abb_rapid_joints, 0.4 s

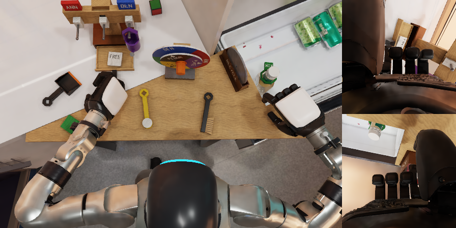R joints 19 -59 -45 10 -26 -68 14, 244 -257 78, 16 57 -81, 73 48 49, 34, tips -65 75 186, -70 127 192, -56 85 122, -74 95 116, -93 101 109. L joints 30 90 14 -34 69 0 -6, 315 235 32, 51 29 -81, -55 84 -5, 81, tips -25 -45 201, -26 -145 207, -29 -83 134, -49 -87 131, -70 -93 128. Camera 81 27 878, 18 0 -98, -1 -100 0
T_ROB_R: MoveAbsJ [19.2,-59.4,-45.2,9.8,-26.2,-68.3,14.2], vmax, fine, tool0;
T_ROB_R: g_MoveTo 34.0;
T_ROB_R: Set_thumb [-64.6,75.4,186.4];
T_ROB_R: Set_index [-69.7,127.3,191.7];
T_ROB_R: Set_middle [-55.9,85.2,121.9];
T_ROB_R: Set_ring [-74.2,94.6,116.5];
T_ROB_R: Set_little [-92.6,101.3,108.6];
T_ROB_L: MoveAbsJ [30.0,90.3,13.8,-33.8,68.8,-0.5,-5.6], vmax, fine, tool0;
T_ROB_L: g_MoveTo 81.0;
T_ROB_L: Set_thumb [-25.1,-45.2,200.6];
T_ROB_L: Set_index [-26.2,-145.3,207.1];
T_ROB_L: Set_middle [-29.1,-83.2,134.3];
T_ROB_L: Set_ring [-49.1,-87.5,130.7];
T_ROB_L: Set_little [-70.0,-93.0,128.3];

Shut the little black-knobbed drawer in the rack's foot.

T_ROB_R: g_MoveTo 36.1;
T_ROB_R: Set_thumb [-64.5,75.6,186.3];
T_ROB_R: Set_index [-69.7,126.7,191.5];
T_ROB_L: MoveAbsJ [20.1,73.2,18.8,-34.0,74.9,-22.1,-13.1], vmax, fine, tool0;
T_ROB_L: g_MoveTo 90.5;
T_ROB_L: Set_thumb [-25.1,-46.0,200.6];
T_ROB_L: Set_index [-26.2,-145.1,207.1];
